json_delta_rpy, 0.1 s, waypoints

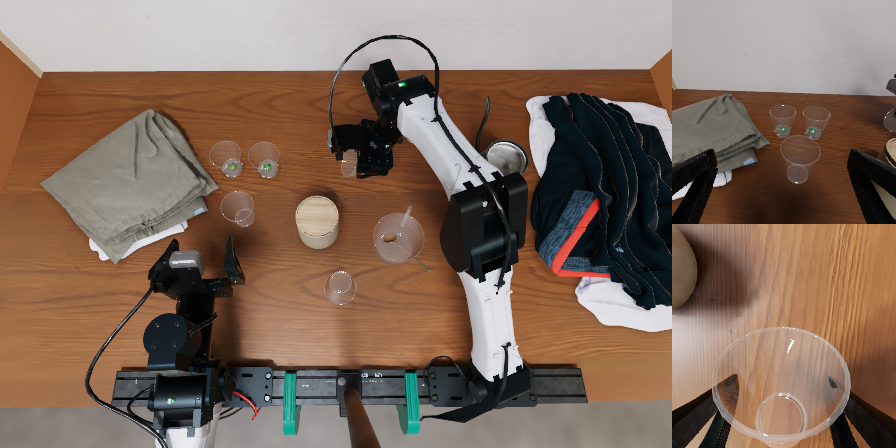R 456 -27 69, 2 31 -95, 100 2 3, 62. L 240 261 172, 99 5 -11, 6 -100 1, 95. Camera 60 32 786, 33 -1 -94, 0 -100 0

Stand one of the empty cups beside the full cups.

{"right": {"position": {"x": -1.9, "y": 32.1, "z": 11.8}, "rotation": {"roll": 17.8, "pitch": 2.7, "yaw": 0.1}, "grip": 0.61}, "left": {"position": {"x": 0.0, "y": 0.0, "z": 0.2}}}
